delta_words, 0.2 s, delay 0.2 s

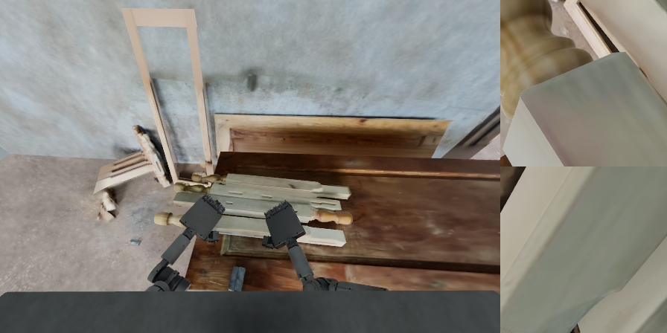R 146 781 329, 41 91 9, -39 27 -88, 77, tips -106 -35 153, -145 -114 155, -123 -135 156, -52 -80 42, -35 -101 42. L -204 776 368, -38 90 21, -12 -27 96, 78, tips -109 41 151, -141 125 149, -119 145 150, -47 84 40, -29 104 41. Base. Camera 846, 0 72 69, 100 0 0

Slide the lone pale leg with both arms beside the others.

R left 1 up 48 near 12 tipright 1 close 1t500500500i499499499m500500500r500500499l500500500 L up 46 near 12 tipaway 0 close 3i499501500m500500500r500500500l500500500 B500500500
